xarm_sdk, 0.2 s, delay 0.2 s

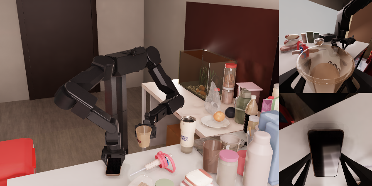R 393 -383 28, -6 7 -100, 74 68 0, 75. L 392 -155 99, 48 -88 0, -88 -48 1, 80. Base. Camera 1376 -1249 896, -64 69 -34, 73 68 0
right.set_servo_cartesian([392.9, -383.1, 27.7, 179.9, -5.1, 132.6])
right.set_gripper_position(636)
left.set_servo_cartesian([392.2, -155.2, 98.6, 81.3, -89.5, 37.1])
left.set_gripper_position(676)
base.move(0.0, 0.0, 0.0)

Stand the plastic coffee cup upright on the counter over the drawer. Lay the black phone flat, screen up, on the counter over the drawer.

right.set_servo_cartesian([392.7, -383.9, 13.2, 180.5, -4.9, 133.0])
right.set_gripper_position(590)
left.set_servo_cartesian([398.4, -203.8, 87.1, 145.7, -89.5, -32.3])
left.set_gripper_position(642)
